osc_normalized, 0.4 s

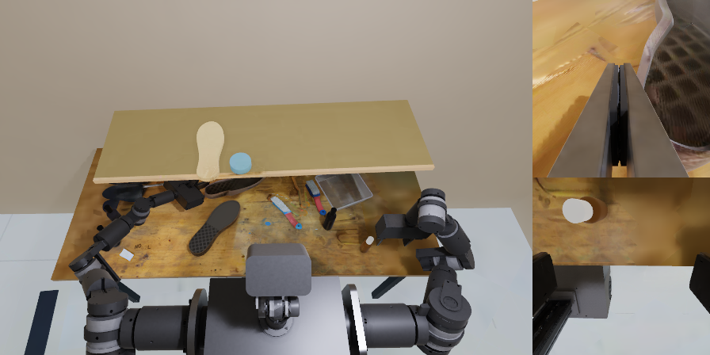R 292 -412 170, 0 2 -100, -2 -100 -2, 86. L 617 270 32, 60 -63 -49, -72 -69 0, 0. Camera -117 23 1190, 55 -1 -83, -1 -100 0

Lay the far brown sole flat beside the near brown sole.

[0.000, 0.000, 0.000, 0.000, 0.000, 0.000, -1.00, -0.022, -0.015, 0.004, 0.007, -0.002, -0.015, 1.00]
